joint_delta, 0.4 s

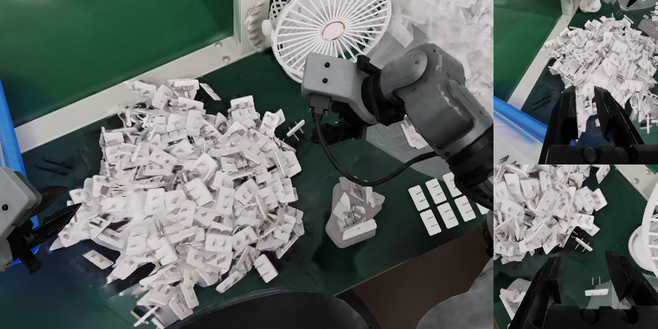R joints -28 -48 14 -3 8 46 64, 285 -163 67, 22 54 -81, 86 -50 -10, 46. L joints -17 64 -2 -12 -28 32 -59, 277 154 123, 33 -72 -61, -91 -43 1, 21. Camera 96 1 737, 24 -9 -97, -35 -94 0

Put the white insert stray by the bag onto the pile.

R628455378483457452521499 L500500500500500500500499
